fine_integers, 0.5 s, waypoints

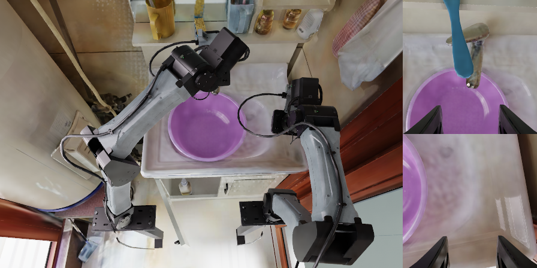R 237 -279 190, 44 -8 -89, -17 -99 0, 40. L 342 -52 328, 72 -8 -69, -3 -100 9, 46. Camera -124 -14 847, 46 -1 -89, -4 -100 -1
23677,-27927,18952,30072,-2531,7099,3979,34245,-5180,32799,28014,62,12007,4627

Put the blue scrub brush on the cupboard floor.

23653,-27928,18955,30063,-2497,7120,4058,35124,-5413,32749,27293,2825,10911,4500
